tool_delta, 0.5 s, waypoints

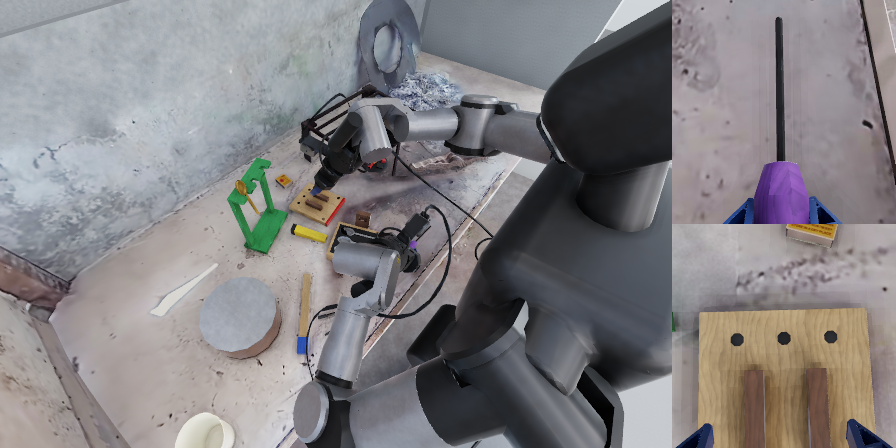R -50 648 589, -44 86 25, 49 0 87, 56. L 201 708 414, 51 69 52, 71 0 -70, 22. Camera 750, 0 82 57, 100 0 0

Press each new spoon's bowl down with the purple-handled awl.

R500500499500500500499 L510500490500501501478
